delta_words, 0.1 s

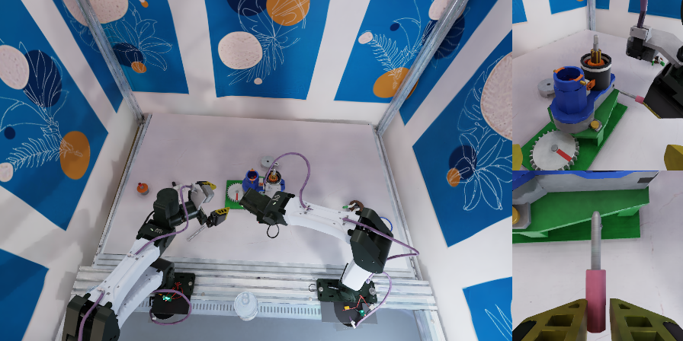R 73 882 397, 6 88 46, 100 -3 -6, 11. L -102 791 402, 82 24 52, 54 0 -84, 88. Camera 991, 2 84 55, 100 -3 0

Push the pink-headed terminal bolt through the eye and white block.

R left 24 up 14 away 8 tipaway 2 ccw 2 tipleft 3 close 11 L right 0 tipaway 0 open 1
